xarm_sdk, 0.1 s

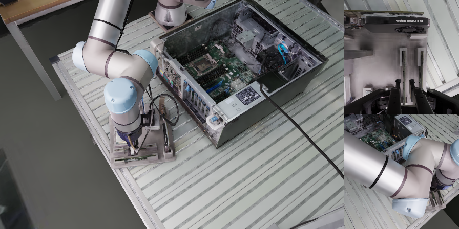R 498 -480 47, 0 0 -100, 90 -44 0, 19. Camera 880 -586 889, -42 28 -86, 56 83 0
arm.set_servo_cartesian([497.6, -479.7, 47.3, -179.9, 0.0, 63.8])
arm.set_gripper_position(182)

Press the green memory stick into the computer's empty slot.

arm.set_servo_cartesian([496.3, -480.0, 36.5, -180.0, 0.0, 63.8])
arm.set_gripper_position(185)
